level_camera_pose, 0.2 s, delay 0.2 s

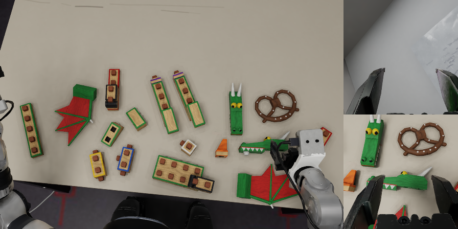R 273 778 175, -5 68 73, 100 -1 7, 56. L -331 450 274, 1 -71 70, 75 47 47, 61. Camera 919, 0 95 30, 100 0 0
R568695294495568573600499507056 L417612318501429570575547547061

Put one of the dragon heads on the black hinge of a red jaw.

R564700295496568574600499507049 L438603306520409535557540571060
